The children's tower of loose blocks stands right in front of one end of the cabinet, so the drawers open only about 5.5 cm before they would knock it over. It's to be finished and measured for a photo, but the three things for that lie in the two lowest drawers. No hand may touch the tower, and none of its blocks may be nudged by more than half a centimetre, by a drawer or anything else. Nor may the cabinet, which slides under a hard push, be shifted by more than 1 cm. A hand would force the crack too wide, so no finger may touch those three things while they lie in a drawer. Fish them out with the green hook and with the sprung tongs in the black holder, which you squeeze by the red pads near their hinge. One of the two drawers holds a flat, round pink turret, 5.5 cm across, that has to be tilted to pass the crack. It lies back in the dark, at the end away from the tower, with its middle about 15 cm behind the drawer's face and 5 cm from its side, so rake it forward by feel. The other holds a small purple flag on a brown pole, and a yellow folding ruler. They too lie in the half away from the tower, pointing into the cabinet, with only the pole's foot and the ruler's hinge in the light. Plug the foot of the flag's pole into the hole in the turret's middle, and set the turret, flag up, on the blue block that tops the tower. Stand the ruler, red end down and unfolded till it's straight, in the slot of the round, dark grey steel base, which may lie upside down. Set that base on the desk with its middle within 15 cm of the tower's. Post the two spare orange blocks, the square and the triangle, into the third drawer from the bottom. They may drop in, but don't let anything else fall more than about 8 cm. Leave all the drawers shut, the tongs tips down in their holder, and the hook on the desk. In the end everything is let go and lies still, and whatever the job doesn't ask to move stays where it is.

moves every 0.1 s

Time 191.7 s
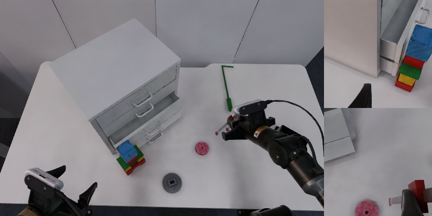C561 R562662332481571568596499528033 L445654284538558572589499454099

R531491509507512502500 L519505496497515500500
R518495506504507501500 L522505496497517500500
R507498503502503501500 L525505496496519500500
R503500502 L530506495496523501500
R502500502 L532506495497523501500
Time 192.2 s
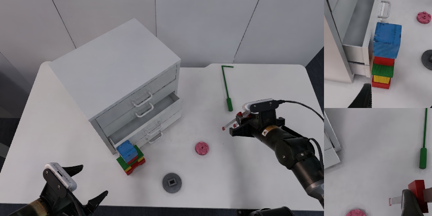C561 R568660333485568572598500521033 L454655282555562556573497432099

R502500502 L535507496498523501500
R502500502 L537507497499523501500
R502500502 L541508499501520499460
R502500502 L544508501502518498460
R502500502 L534506502501511498460
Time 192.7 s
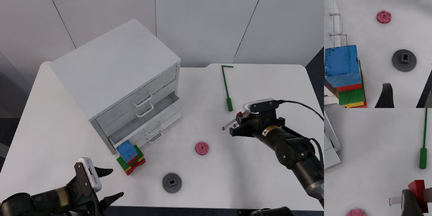C561 R568660333485568572598500521033 L470658281569562536548498412059

R502500502 L533505506502507497460
R501500502 L535506510503505496460
R501500502 L536507510504505496464
R501500501 L538506513505503495480
R501501501 L540506515505501493500
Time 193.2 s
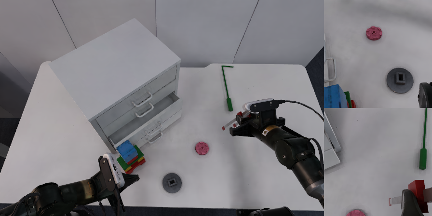C561 R568660334485568572598500521033 L484661285575557534542500409000

L540506516505499492500
L539505519505497491500
L539505521505496491500
L538505521505495491500
L537503523505494489500
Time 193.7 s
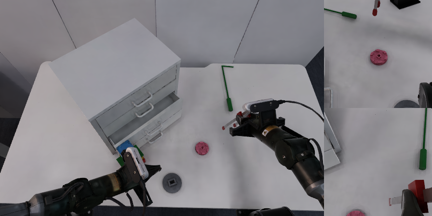C561 R568660334485568572598500521033 L500666293578548541546501411000

L537500525505492488500
L533497523504492488500
L530495527505489487500
L528495532504485486500
L520495526503488488500
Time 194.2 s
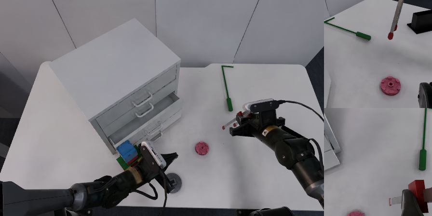C561 R568660334485567572598500521033 L512667304577535554558499418000

L515494527503486489500
L514495529502484488500
L513496534501480488500
L511496536501478488500
L508498535500477490500
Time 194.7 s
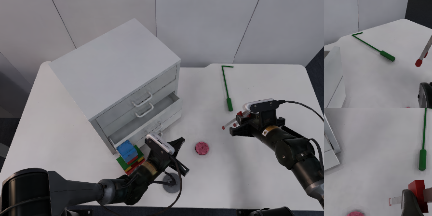C561 R568660334485567572598500520033 L518667317565523573576491435000

L506500535499477491500
L505503534498477493500
L504505533497477495500
L504507532496477496500
L503509531496478496500
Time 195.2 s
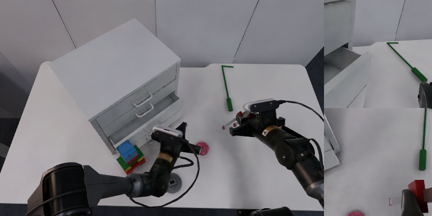C561 R568660334485567572598500520033 L521669331540521589591481464000

L501510530495478496500
L500511531495478497500
L497513532495479497500
L494515533495479498500
L488518534494481498500
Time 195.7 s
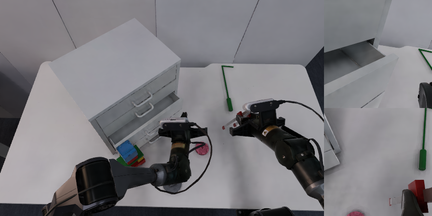C561 R568660334485567572598500520033 L522675344514527595597475493000

L484521534494482499500
L479516534495484500500
L477511533497487500500
L476504532499492501500
L476501531500496501500
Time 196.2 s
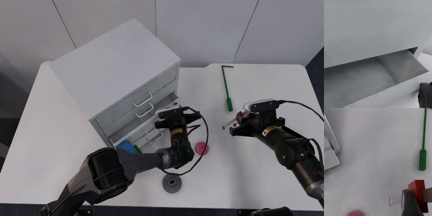C561 R568660334485567572598500520033 L514680357496532595596474513000

L476500531
L475500533
L482501522
L490500512
L494500505
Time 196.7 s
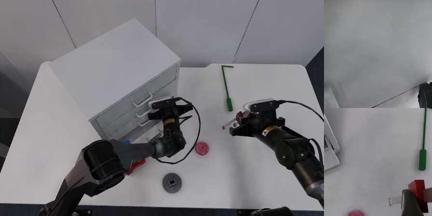C561 R568660334485567572598500520033 L508681365495532594596476513000

L494498504
L502494494
L508491485
L511489480
L510488484
L510486487
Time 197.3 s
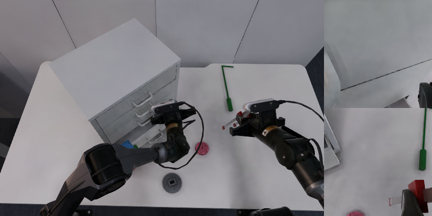C561 R568660334485567572598500520033 L511681360494534594596476514000

L509485489
L509485488
L509486489
L508487491
L506488493
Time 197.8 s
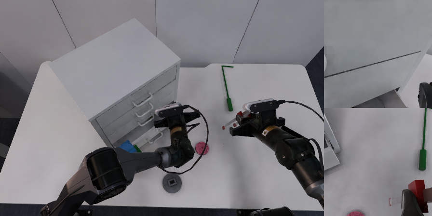C561 R568660334485567572598500520033 L514679356494533594596476514000

L506488493
L506488493
L506488493
L504489495
L503490498
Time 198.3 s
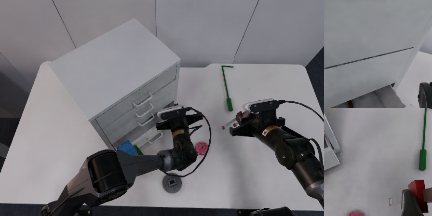C561 R568660334485567572598500520033 L515678354494533594596477514000

L502490499
L501490500
L501491499
L501491499
L501491500
L501491499
L501491499
L501491499
L501491499
L501491499
L501493500
L501496500
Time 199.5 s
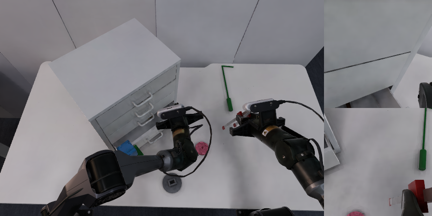C561 R568660334485567572598500520033 L515676353494532594596475514000

L501498500
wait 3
L505495486502507500500
L509491472503513502500
L511490464504519502500
L511492463504522503500
